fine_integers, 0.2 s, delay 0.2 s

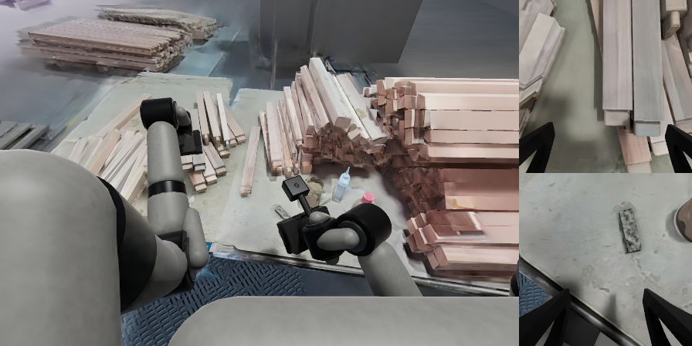R 386 -21 89, 53 26 -80, 44 -90 0, 60. L 623 289 117, 53 13 -84, 23 -97 0, 89. Base. Camera 62 61 602, 70 0 -71, 0 -100 1
38627,-2121,8899,-27818,-6460,-9161,5959,62339,28899,11689,-29271,-3380,-8682,8924,0,0,0

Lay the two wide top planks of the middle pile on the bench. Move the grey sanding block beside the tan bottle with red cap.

38620,-2101,8898,-27809,-6463,-9154,5986,62338,28889,11683,-29291,-3357,-8659,8924,1913,-493,0
